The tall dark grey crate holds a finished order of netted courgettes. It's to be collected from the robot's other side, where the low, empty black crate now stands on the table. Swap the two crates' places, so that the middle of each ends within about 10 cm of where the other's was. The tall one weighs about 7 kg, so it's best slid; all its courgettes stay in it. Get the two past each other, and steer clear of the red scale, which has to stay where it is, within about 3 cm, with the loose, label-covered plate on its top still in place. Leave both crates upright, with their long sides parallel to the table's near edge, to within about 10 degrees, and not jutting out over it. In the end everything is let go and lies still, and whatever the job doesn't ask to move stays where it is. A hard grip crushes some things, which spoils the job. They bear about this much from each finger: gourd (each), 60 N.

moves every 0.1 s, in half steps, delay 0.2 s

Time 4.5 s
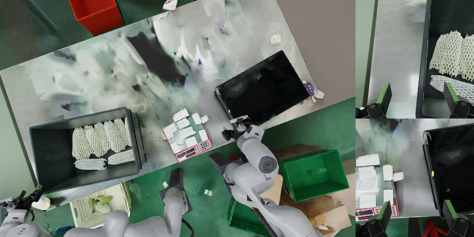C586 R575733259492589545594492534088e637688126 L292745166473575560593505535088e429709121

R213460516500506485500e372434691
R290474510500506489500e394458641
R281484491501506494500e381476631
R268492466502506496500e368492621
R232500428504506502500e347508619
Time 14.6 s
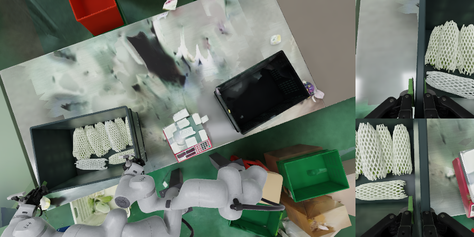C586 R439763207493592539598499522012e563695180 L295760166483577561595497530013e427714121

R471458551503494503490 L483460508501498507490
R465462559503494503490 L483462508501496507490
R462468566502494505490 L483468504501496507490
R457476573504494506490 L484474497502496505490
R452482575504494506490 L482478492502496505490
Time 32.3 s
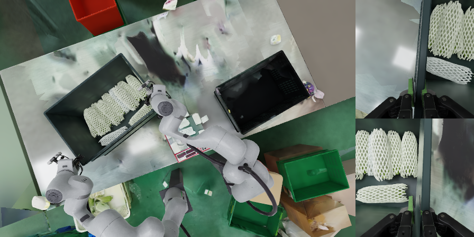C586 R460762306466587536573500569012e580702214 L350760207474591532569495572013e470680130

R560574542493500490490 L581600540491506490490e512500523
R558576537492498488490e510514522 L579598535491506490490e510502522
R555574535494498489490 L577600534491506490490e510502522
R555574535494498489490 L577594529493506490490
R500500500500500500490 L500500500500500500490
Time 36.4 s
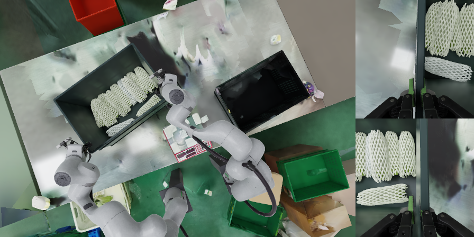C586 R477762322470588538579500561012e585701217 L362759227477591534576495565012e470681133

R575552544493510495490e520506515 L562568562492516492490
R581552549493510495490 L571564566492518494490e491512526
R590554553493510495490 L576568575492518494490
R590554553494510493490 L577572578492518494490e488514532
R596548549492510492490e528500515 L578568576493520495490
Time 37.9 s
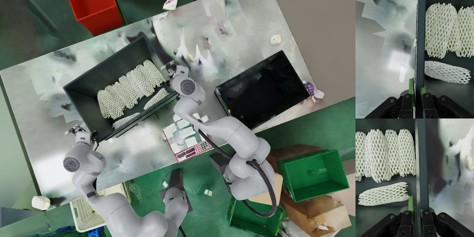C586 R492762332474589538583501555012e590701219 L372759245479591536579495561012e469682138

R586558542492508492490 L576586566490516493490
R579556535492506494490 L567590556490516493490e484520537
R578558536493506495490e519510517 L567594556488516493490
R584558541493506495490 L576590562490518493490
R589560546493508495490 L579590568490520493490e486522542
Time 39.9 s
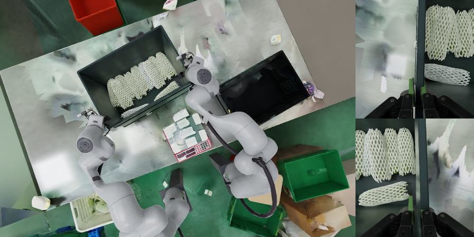C586 R513762345478589539587500550012e597700222 L387758266480590538583495556012e468685145

R569570532493506495490 L566620549490518493490e484530547
R561574529493504495490e512518523 L562618538488516493490e485528544
R570574535493506495490 L567620547488518493490
R565576535493504495490 L567624547488518493490e483532549
R566576533493504495490 L564626548488518493490e485532550
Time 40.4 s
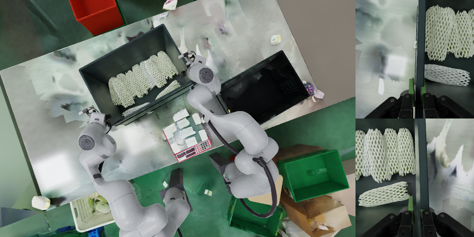C586 R516762346478589540587500549012e597700222 L388758269480590539583494555012e468686146

R560580533493504495490 L563622541488518493490e486528546
R567580536493504495490 L567624547487518494490
R565584535493504495490 L566628544488518493490
R560586533493504495490 L562630538488518493490
R555584529492504494490 L557634534488518493490e481532544
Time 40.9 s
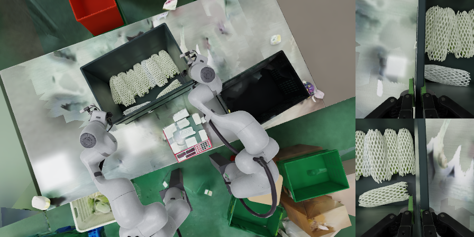C586 R518762348478589540588500548012e598700222 L390758272480590539584495554012e468687148

R553584528492504494490 L557632534488518493490
R554582526492504494490 L556636536488518493490e480532546
R553584528492504494490 L555638535487518494490
R551588529492502494490 L555638533487518494490e482532547
R551590529492502494490 L555636533487518494490e483532545
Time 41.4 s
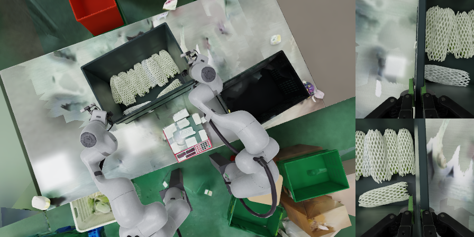C586 R518762348478589540588500548012e598700222 L390758273481590539584494554012e467687148

R551590529492502494490 L555630529488516493490
R549590528492502494490 L555634529487518494490e484530546
R549590528492502494490 L555634529487518494490e487530545
R549588528492502494490 L556628527487518494490
R550588526492502494490 L557626525486518492490e487526540
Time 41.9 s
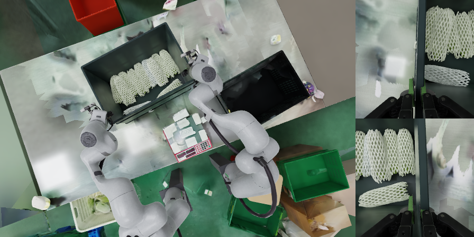C586 R519762348478589540588500548012e598700222 L391758273481590539584494554012e467687148

R500500500500500500490 L500500500500500500490
hold
L501502498
hold
hold
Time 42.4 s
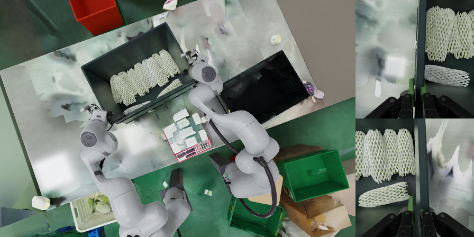C586 R519762348478589540588500548012e598700222 L391758273481590539584494555012e467687148

R504502502 L504502500
R507504505 L505504502
R514506508 L511506509500504500490
R520510513 L518510514
R529512519 L525512522499506502490
R538514523500502500490 L534516528499506502490
R546516529 L541518536499508502490
R555518533 L550522541499510502490
R560520537498504499490 L554524546497510501490
R562522538 L558524547497510501490
R562522538 L555528548497512501490
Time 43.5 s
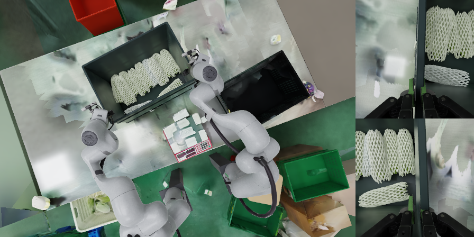C586 R521762349479589541588500547012e599700222 L392758275481590539584494554012e468687149

R562524538 L555530548497514501490
R565522535498504499490e518510514 L556534551497518503490e501516529
R573524538 L561536560497522503490
R577526538498506499490 L564540563497524501490
R578526536498506499490e521508511 L565544561496526500490e495522537
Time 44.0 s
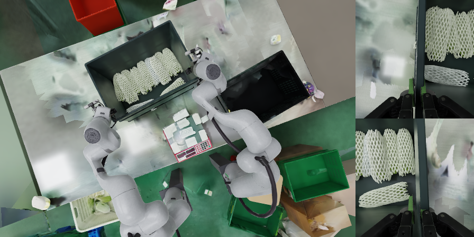C586 R525762351479589541589500546012e600700223 L396758278482590540585494553012e468687150

R585526540498508499490 L571546568495530502490
R589524537497508497490 L574546570495534502490e495526541
R592526538497508497490 L573546572495534502490
R588528534497508497490 L574544565495530502490e498524540
R586524529497508497490 L569548561494530504490e499526543
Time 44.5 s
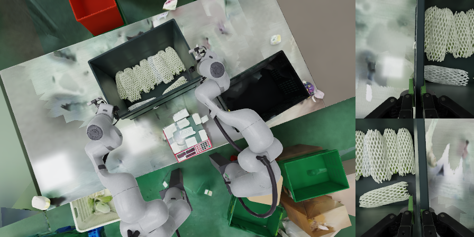C586 R530762354480589540590500544012e602700223 L400758282484590541586493550012e468688152

R583522525496508498490 L566550558495526502490
R579524524496508498490 L565554555494526504490e501524542
R585526526499508497490 L567558560494526504490e502528545
R587528525499508497490 L571558562493528506490e503528547
R595528528499508497490 L575560568493530506490
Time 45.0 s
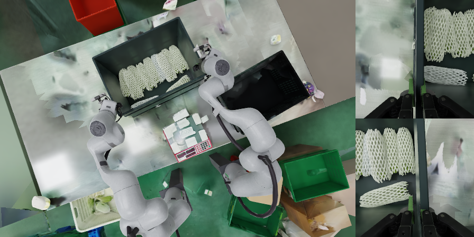C586 R536762356481590540590500543012e604700223 L405758287485590542587492548012e467690154

R599530528499510497490 L579560570493532506490e503532552
R603532530499510497490 L583562576493532506490e506536557
R598534530499510497490e528502506 L580566572495528502490e506536557
R598536530499510497490 L580570572494528504490
R596538529499510497490 L579572568493526501490
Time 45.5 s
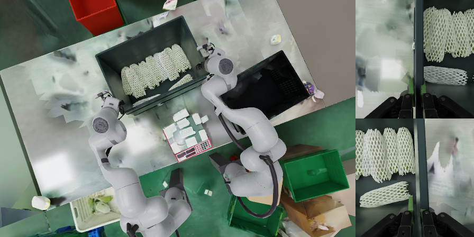C586 R541762357482590541591500541012e605699223 L408757291486590542589493546012e467691156

R591536527498508499490e525502507 L575578563492528503490e501538553
R596538529498510499490 L581580570492528503490e503542558
R599536528499510497490 L582578567493526501490
R594538526497508497490 L578582565492528503490e506540557
R593532521497508497490 L577580564492528503490e506542557
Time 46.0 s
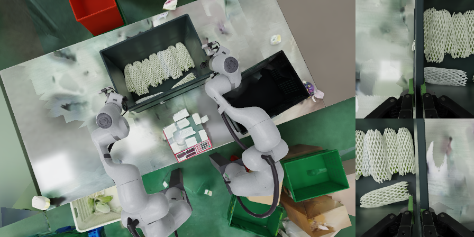C586 R547762360482589541592500539012e607699224 L413757297487589543589492544011e468693159

R594534524497510497490e525502507 L578584567491530505490e507544560
R595536527499510497490 L579586570491530505490
R585538524499508497490e523506508 L572588560492526503490
R572542521498506499490 L563588545493524501490
R543544512496502498490 L539592526491518500490
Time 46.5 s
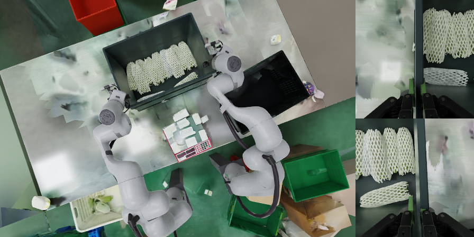C586 R552762361483589541593500537012e608699224 L416757301487589543591493542011e468695162

R516548503496498498490 L516594509489516500490
R499550497 L500590496488512501490
R484554493496494498490 L487586490488510501490
R485556494496494498540 L488584488488510501540
R485560495496494498540 L488582488488510501540
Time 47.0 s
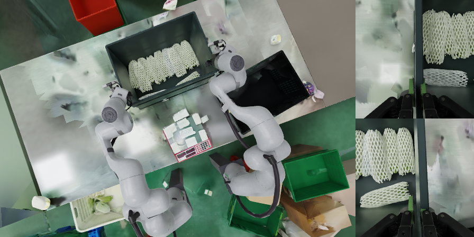C586 R555762362484589542593500536012e609699224 L419757305487589544591493540011e468696164

R485560495496494498540 L488582488488510501540
R488558497496498498532 L492586483487510501532
R496556500498498499519 L500584480485512500518
R499556502498500499506 L503582477485512500505
R501556503 L506572476487512501500
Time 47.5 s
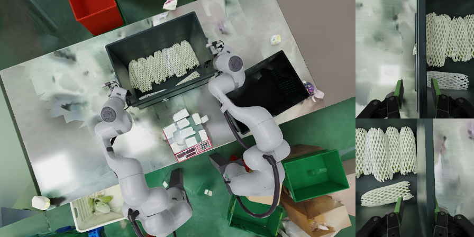C586 R553762361484589542592499538052e609699224 L416758306487588545591493541052e467697165

R500556504 L507552479488510501500
R499548506 L510524482493506501500
R498536510 L510502487
R494520513 L507490490
R494510513 L505488489
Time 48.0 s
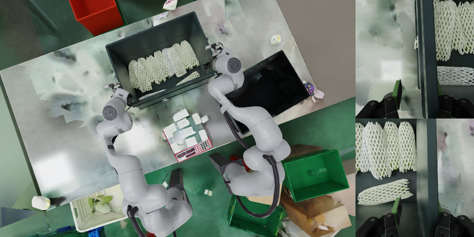C586 R554767360485590540592498539055e609699224 L416768304489591541593495536055e466700167

R493502510 L501490487
R496484505 L501498494
R498468499 L501492494501500503500
R503434488503502503500 L506456487502498505500
R509406475505500504500 L509422480506498507500
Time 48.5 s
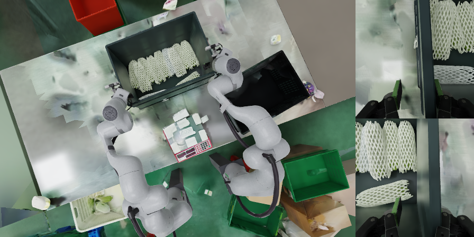C586 R554769361484590541592499539055e609700224 L417767304489591541593495536055e467698165

R512386462505500504500 L512394473507496510500
R516376448504500506500 L513380466506494511500
R515402446 L512406468505494509500
R513434445498498504500 L509436475501494507500
R510470452495498502500 L504474486501494503500
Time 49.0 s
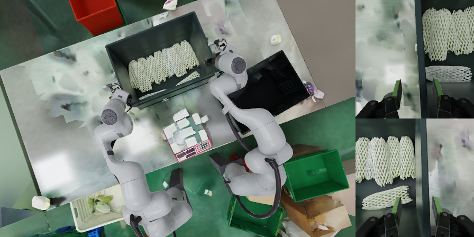C586 R554753362482586548593498538055e610696221 L418751301485588544593498536055e471693161

R506498461493496501500 L499500497499494502500
R503510469492496503500 L496514505500494500500
R500512474492496503500 L496518509500494500500
R500500500500500500500 L500500500500500500500
R500500500 L500500500
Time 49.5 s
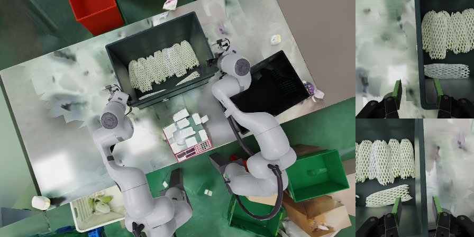C586 R555747359483586548593498537055e610692216 L419745297483588544593500536055e474689157

hold
hold
hold
hold
hold
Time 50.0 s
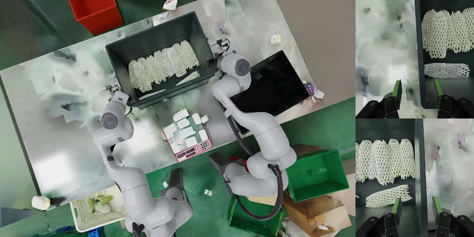C586 R555747359483586549593498537055e610692216 L420745297483588544593501536055e474689156

hold
hold
hold
hold
hold
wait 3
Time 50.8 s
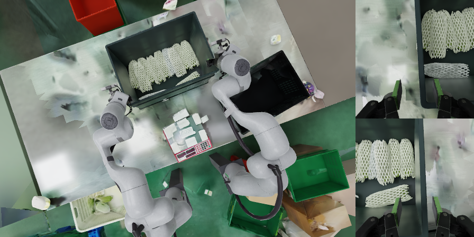C586 R555747359483586549593498537055e610692216 L420745297483588544593500536055e473689156

hold
R510498498 L506500501
R519498497 L516500498
R543496497 L542498494497498501500
R566494494497498501500 L565496487
R578490493 L586494483496494500500
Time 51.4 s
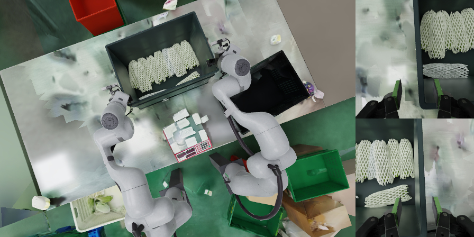C586 R556748360483586549593497537055e611692216 L421745297484588544594500535055e474689156

R578488486 L597492477496492500500
R569486482497494501500 L596490475495492502500
R558486477497494501500 L595494472495492502500
R554488476497494503500 L593496473495490502500
R554488476497494503500 L593498473493490501500
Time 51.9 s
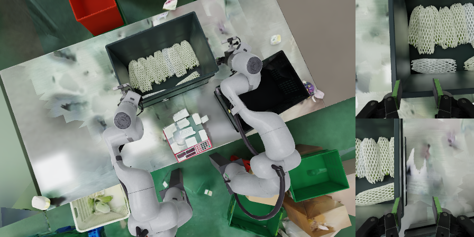C586 R571747362484586549593497536055e614691215 L437745297485589543594499534055e479686153

R538490477498494504500 L564498478495492502500
R538490477498494504500 L564498478495492502500
R538490477498494504500 L567500477495492502500
R546490479498494504500 L580500476493490501500
R537490481498494504500 L563498480495492502500
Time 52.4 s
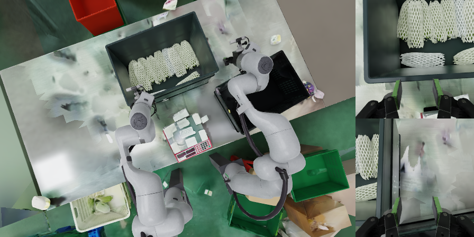C586 R581746361483586548593497537055e618690213 L453745295485590542593499536055e484683150

R539490482498494504500 L568498480495492502500
R539490480497494503500 L568498480495490502500
R546490481497494503500 L580500478495490502500
R536490479497494503500 L561498481495490502500
R538492477497494503500 L565498481495492502500
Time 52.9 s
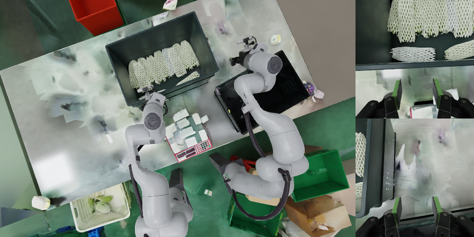C586 R590746361483586548592497538055e620689212 L467746293485591540593499537055e488681148

R539492476497494503500 L567498481495492502500
R546492474497494503500 L578500482497490503500
R533492475497494503500 L559498485497490503500
R535492474495494502500 L564500484497492503500
R537492475495494502500 L565500482497492503500
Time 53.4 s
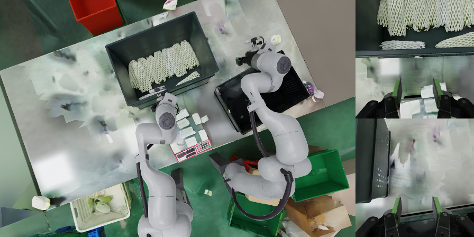C586 R599746361482586549592497539055e623688211 L482747292485591538593499538055e491681147

R544492475494494504500 L575500483497490503500
R533490475496494505500 L557498484497490503500
R536490477496494505500 L563498486497490503500
R539490476496492505500 L565500487497492503500
R544492475494492504500 L575504487497490503500
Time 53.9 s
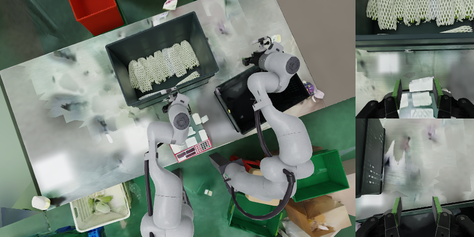C586 R608746361482586548592497539055e625688210 L497749290486592536592499539055e494681147

R532492477495494502500 L559502491497492503500
R534490478494494504500 L562504494497492503500
R533488480496492505500 L566508498497492501500
R541488481496492505500 L576512501497490501500
R531486483496494505500 L561510505497492501500
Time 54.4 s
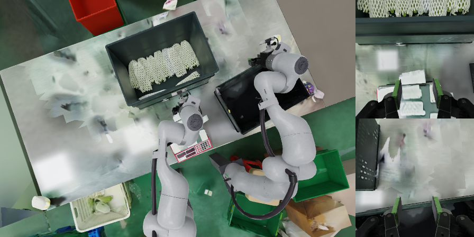C586 R617746360482586548592497540055e627688210 L510750288485593535592500540055e497681148

R533486484496494505500 L565512507497492501500
R534486487498492505500 L569514511497492501500
R542486488498492505500 L579514513496490500500
R533488488498492505500 L565510516497492501500
R535488489498492505500 L570510520497492501500
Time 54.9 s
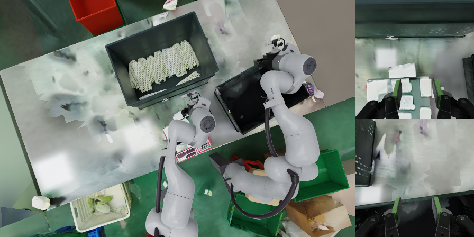C586 R626747359482586547591497540055e629688209 L523753285485593534591500541055e499681149

R536490492497492507500 L572512521498490499500
R542490494497492507500 L583514519496490498500
R532490497497492507500 L565510520496492498500
R535492500497492507500 L569512522496492500500
R536494503497492507500 L573514523497490501500
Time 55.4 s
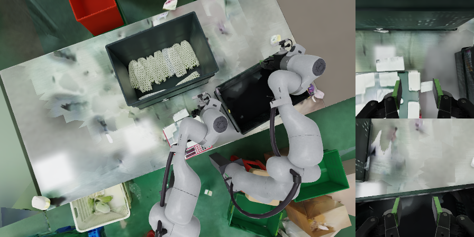C586 R635746357482587546591496541055e632688208 L538756284485594532591500542055e501683152

R544496504497492507500 L584518522497490501500
R533496506499492508500 L569514522497490501500
R534496506499492508500 L572518521497492501500
R536498507499492508500 L574520521498490499500
R543496506499492508500 L583524521498490499500
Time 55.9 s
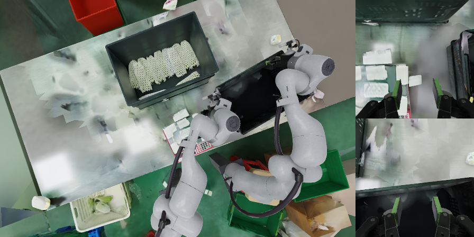C586 R644747357483587545591496542055e634689209 L551759283485594530590500543055e505686158

R533496506499492508500 L565518520497490501500
R534494506500492509500 L570522520497490501500
R534496506500492509500 L574524521497490501500
R539496506499492508500 L583530519497490501500
R528494506499492508500 L565524520497490501500
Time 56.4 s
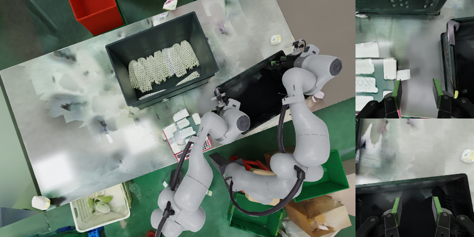C586 R652747357482587545591496542055e637691210 L564763283486595529590500544055e509691163

R519494506500492509500 L568530519497490501500
R512492507500492509500 L567530521497490501500
R508492506500492509500 L567532521497490501500
R505492504499492508500 L558528521499490502500
R500492504499492508500 L552526521499490502500
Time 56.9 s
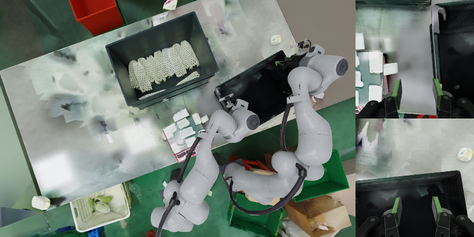C586 R659748357482588545590497543055e640692211 L577768282487596526589500545055e514696168

R496492505500492509500 L541524520499490502500
R494492504500492509500 L532520521501490503500
R494492504500494509500 L526518520501490503500
R494492504500494509500 L522514519500490504500
R496494505499494506500 L519512517500490504500
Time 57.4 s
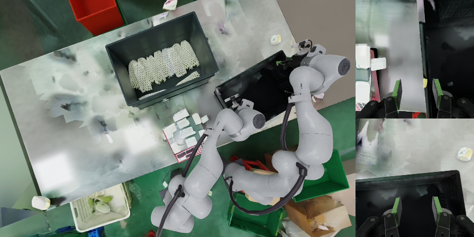C586 R660748357481588544590497544055e640693212 L587773282488596525589499546055e519702172

R496496505500496504500 L518512519502490505500
R496498505 L518514519502490505500
R494500504 L517514516502490505500
R496500500 L512512516500492504500
L508508517502492505500
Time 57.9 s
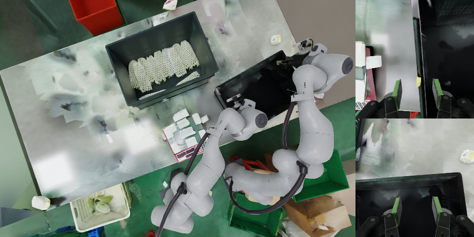C586 R659747357477587544589500546055e641694213 L590775282488596524589500546055e521704174

L504506517502492505500
L502504516502492505500
L500504515502492505500
L500504515502492505500
L504502517503492503500
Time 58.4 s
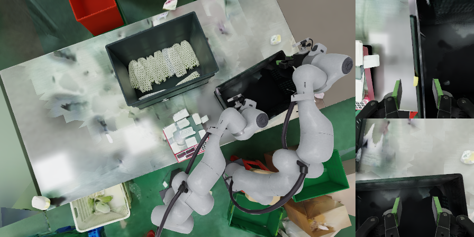C586 R659747358477587544589500546055e642695213 L591776282488596524588500547055e522706174

L506496516503494499500
L504490515
L500486511
L496488505
L496492500
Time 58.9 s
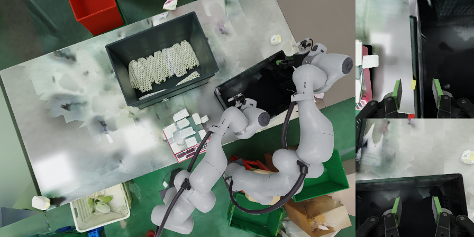C586 R659747358477587544589500546055e642694213 L592777284485596524587501550055e525708176

L497498497
L498500495
L498500495
L498500495
L498500495
L498500495
L498500495
L498500495
L498500495
L498500495
L498500495
L498500495
L497498497
